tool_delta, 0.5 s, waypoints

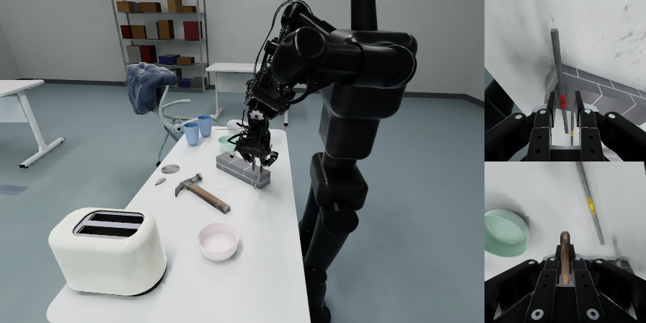R 71 437 1134, -22 94 -28, 77 -1 -64, 12. L 57 464 806, 3 94 35, -95 -8 31, 25. Camera 572, 0 48 88, 100 0 0

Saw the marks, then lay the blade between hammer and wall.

R475508507491495461488 L473507469464482550506
